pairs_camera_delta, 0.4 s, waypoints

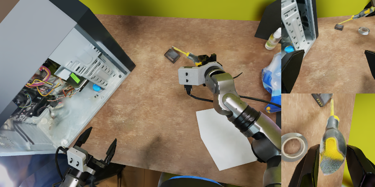R 188 -97 770, -10 -43 90, -14 -89 -44, 32. L -113 124 718, 45 -82 36, 88 35 -33, 82. Camera 866, -24 -20 -95

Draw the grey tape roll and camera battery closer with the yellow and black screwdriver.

R: position x=+24 y=+13 z=+23 rotation rx=-4.0 ry=-21.8 rz=+15.2 grip=-32
